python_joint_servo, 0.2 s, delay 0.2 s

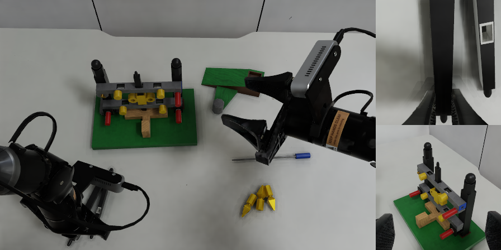R joints 6 83 -31 -73 -53 39, 298 -96 235, 48 83 -28, 87 -50 1, 69. L joints -32 100 -29 -4 32 -9, 142 202 20, -17 7 -98, -35 -94 0, 11. Camera 11 -14 700, 47 0 -89, 1 -100 0
right.servo_j([0.113, 1.453, -0.536, -1.269, -0.927, 0.674])
right.gripper.move(0.069)
left.servo_j([-0.563, 1.754, -0.504, -0.073, 0.551, -0.161])
left.gripper.move(0.011)

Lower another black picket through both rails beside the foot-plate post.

right.gripper.move(0.070)
left.servo_j([-0.613, 1.700, -0.638, -0.023, 0.726, -0.020])
left.gripper.move(0.000)
